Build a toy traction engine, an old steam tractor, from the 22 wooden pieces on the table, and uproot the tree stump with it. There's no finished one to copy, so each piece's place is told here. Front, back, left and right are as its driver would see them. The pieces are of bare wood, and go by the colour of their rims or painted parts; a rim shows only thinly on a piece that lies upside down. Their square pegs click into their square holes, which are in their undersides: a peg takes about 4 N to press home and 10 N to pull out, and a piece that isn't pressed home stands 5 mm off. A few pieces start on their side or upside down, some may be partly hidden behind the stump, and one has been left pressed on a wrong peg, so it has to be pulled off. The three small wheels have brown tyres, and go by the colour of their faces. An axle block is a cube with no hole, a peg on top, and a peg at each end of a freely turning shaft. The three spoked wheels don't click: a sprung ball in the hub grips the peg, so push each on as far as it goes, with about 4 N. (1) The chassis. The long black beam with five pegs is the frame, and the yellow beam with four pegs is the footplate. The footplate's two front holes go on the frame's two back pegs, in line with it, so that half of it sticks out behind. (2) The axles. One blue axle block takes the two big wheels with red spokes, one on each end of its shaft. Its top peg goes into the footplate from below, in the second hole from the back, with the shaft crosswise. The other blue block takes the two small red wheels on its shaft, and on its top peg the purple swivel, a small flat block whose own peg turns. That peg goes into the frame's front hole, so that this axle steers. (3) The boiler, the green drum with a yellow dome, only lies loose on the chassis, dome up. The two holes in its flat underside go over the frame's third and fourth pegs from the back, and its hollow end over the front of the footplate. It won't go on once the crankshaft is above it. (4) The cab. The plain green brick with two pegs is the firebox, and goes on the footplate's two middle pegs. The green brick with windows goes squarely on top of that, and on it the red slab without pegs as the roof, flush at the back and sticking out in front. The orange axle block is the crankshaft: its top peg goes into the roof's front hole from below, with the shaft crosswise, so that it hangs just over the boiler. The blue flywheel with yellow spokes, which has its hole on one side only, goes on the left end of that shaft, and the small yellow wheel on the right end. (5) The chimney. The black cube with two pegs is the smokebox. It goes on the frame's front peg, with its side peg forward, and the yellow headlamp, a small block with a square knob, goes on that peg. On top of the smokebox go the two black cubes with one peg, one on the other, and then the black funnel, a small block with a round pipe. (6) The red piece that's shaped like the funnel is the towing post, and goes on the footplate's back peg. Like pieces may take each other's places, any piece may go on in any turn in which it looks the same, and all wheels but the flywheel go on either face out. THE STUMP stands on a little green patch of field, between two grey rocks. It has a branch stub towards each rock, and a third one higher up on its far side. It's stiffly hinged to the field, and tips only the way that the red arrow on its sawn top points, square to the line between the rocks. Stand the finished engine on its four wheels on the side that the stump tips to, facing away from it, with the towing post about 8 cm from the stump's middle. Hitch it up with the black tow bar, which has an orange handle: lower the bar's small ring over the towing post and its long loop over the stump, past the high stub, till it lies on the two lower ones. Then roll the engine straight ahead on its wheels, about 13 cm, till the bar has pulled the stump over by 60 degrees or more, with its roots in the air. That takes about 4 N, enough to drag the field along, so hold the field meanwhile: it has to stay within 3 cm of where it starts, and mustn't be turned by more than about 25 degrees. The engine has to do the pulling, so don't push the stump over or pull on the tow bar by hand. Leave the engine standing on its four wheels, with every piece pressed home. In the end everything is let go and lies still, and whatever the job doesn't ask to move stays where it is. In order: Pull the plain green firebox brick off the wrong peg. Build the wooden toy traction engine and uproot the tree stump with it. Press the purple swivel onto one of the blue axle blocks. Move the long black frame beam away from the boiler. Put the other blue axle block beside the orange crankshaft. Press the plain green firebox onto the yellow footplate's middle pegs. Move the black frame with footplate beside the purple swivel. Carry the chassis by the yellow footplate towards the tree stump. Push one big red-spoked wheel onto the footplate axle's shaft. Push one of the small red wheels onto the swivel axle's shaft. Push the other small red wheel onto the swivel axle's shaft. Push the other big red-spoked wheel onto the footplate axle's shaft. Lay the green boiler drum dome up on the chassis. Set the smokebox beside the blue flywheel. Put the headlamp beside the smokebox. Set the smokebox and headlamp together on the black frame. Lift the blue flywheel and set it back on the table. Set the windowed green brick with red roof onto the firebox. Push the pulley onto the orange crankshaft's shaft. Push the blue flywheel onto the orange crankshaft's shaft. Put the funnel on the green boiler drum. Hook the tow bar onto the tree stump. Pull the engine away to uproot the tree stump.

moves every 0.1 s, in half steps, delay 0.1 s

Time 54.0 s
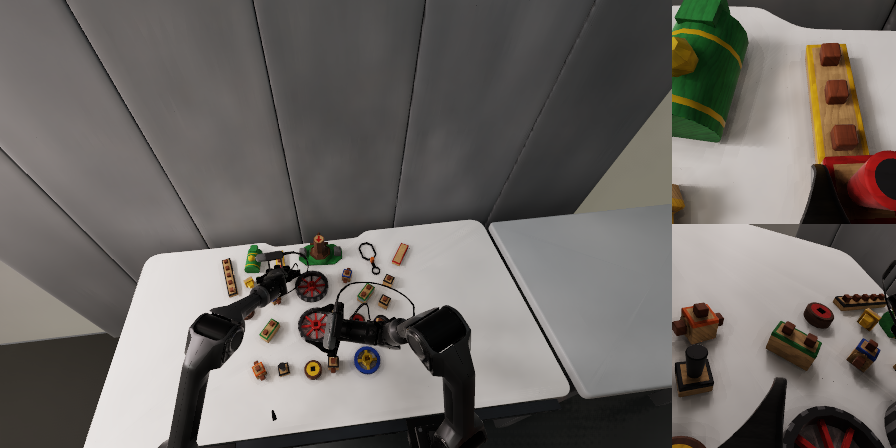C549 R478717344409532526517471594077 L446738405485571569598501520031

L500504503
L500504500
L500506500
L500508500
